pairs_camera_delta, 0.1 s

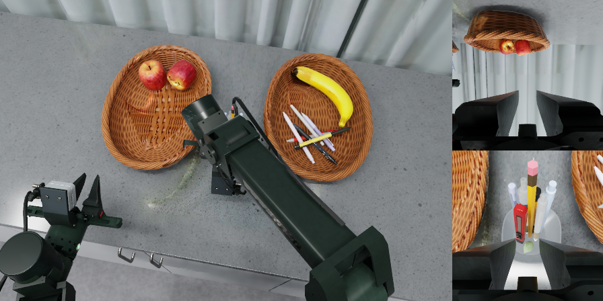R 6 -12 754, 7 -3 100, 99 10 -6, 29. L -258 57 652, 14 -80 59, -99 -12 6, 24. Camera 775, 1 -43 -90

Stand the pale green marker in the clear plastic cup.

R: position x=-1 y=+0 z=-3 rotation rx=-0.1 ry=-0.3 rz=+0.2 grip=+1 | L: position x=+0 y=+0 z=+0 rotation rx=-0.1 ry=+0.0 rz=+0.0 grip=+1
